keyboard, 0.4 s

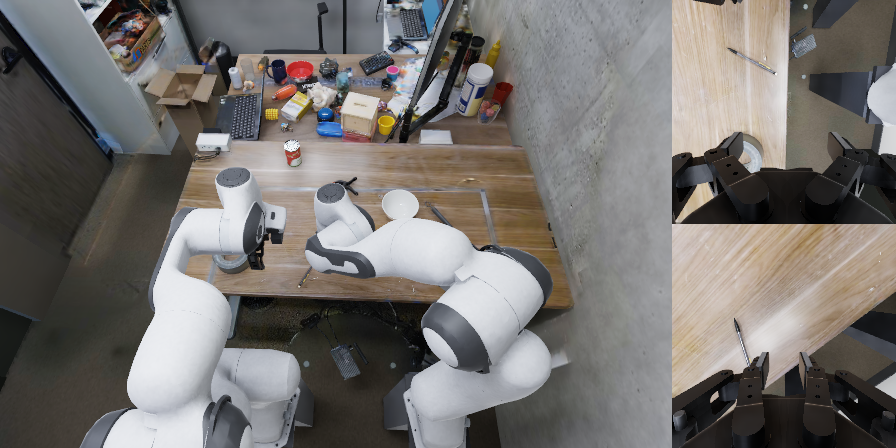R -25 1015 503, 1 100 0, 74 0 -67, 32. L -224 893 448, -1 100 -3, -3 -3 -100, 85. Camera 1195, -2 86 52, 100 2 0

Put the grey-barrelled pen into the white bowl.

R> a45 f38 w9 q8
